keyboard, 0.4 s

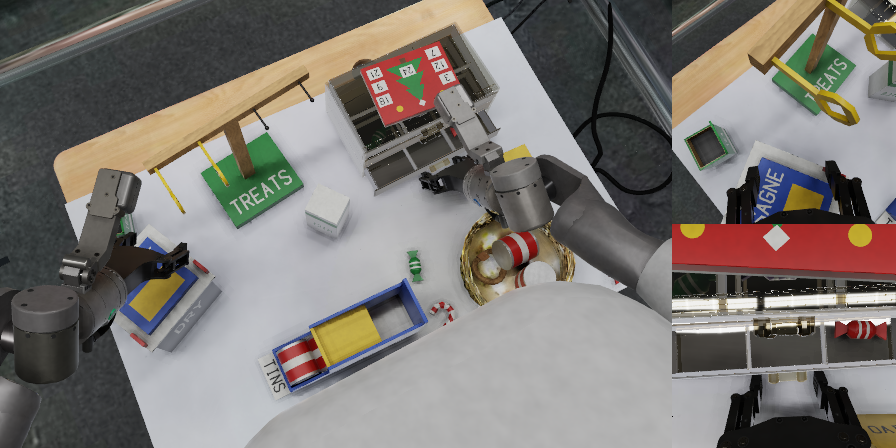R 170 992 365, -23 87 45, 89 0 46, 50. L -236 845 206, 16 82 55, 98 -5 -21, 63. Camera 1012, 0 96 27, 100 0 0

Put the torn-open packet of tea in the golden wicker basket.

R> x1 L> a39 f7 w19 k2 q8 j1
